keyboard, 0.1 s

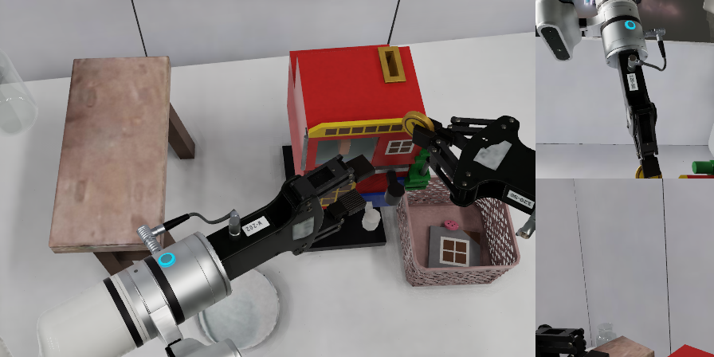R 141 474 295, -77 19 61, 63 5 78, 6. L 71 486 246, 85 7 52, -2 99 -11, 47. Camera 834, 0 88 47, 100 0 0

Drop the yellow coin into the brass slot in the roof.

R> d1 f2 w12 k3 e2 l1 x6 L> d2 f9 s2 k2 q2 j3
